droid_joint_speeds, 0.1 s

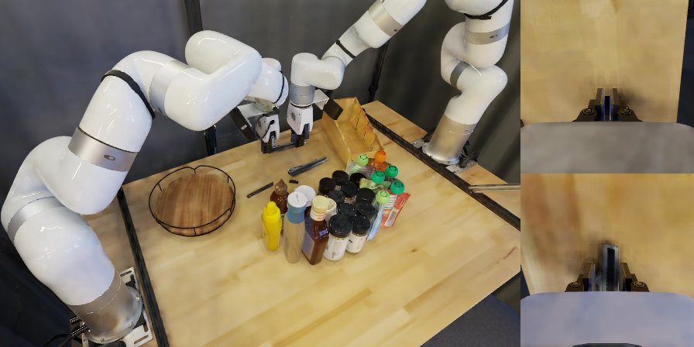R joints 166 -26 -202 58 14 35 141, 293 -141 17, 0 0 -100, -99 12 0, 25. L joints 19 45 13 96 -13 51 -137, 304 -19 24, 0 0 -100, 99 -12 0, 6. Camera -389 396 690, 62 -35 -70, -49 -87 0

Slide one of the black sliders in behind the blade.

[0.00, 0.00, 0.00, 0.00, 0.00, 0.00, 0.00, 1.00, 0.00, 0.04, 0.00, 0.06, 0.00, 0.02, -0.02, 0.98]
